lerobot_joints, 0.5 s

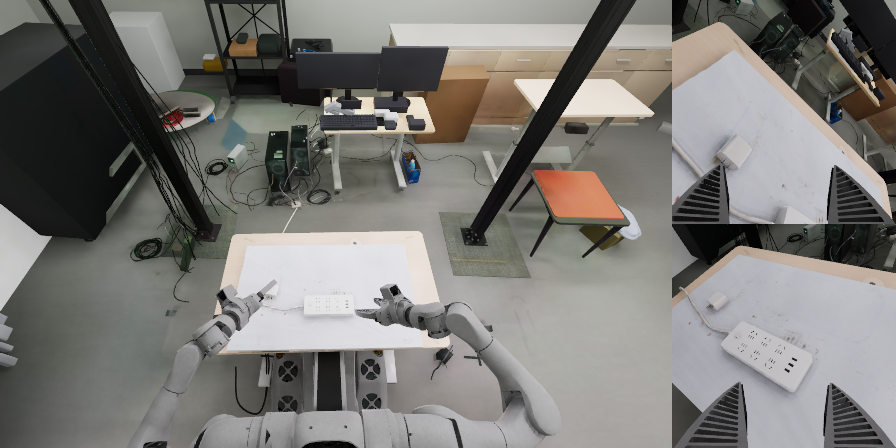R joints -90 -72 14 -137 117 -65 -29, 426 -143 173, 45 47 -76, 54 -82 -18, 83. L joints 111 50 -26 -140 -129 26 58, 494 250 181, 74 -24 -63, 29 -73 62, 102. Camera -43 -5 1260, 62 -2 -78, -2 -100 1
{"right_j1.pos": -90.0, "right_j2.pos": -72.4, "right_j3.pos": 14.3, "right_j4.pos": -136.6, "right_j5.pos": 117.4, "right_j6.pos": -64.7, "right_j7.pos": -28.9, "right_grip.pos": 70, "left_j1.pos": 111.2, "left_j2.pos": 49.6, "left_j3.pos": -26.1, "left_j4.pos": -140.4, "left_j5.pos": -129.4, "left_j6.pos": 25.6, "left_j7.pos": 58.2, "left_grip.pos": 85}

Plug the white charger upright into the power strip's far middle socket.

{"right_j1.pos": -42.8, "right_j2.pos": -65.1, "right_j3.pos": -28.3, "right_j4.pos": -112.3, "right_j5.pos": 115.6, "right_j6.pos": -79.0, "right_j7.pos": -16.3, "right_grip.pos": 59, "left_j1.pos": 98.1, "left_j2.pos": 75.8, "left_j3.pos": -10.3, "left_j4.pos": -128.5, "left_j5.pos": -133.0, "left_j6.pos": 30.3, "left_j7.pos": 50.9, "left_grip.pos": 81}
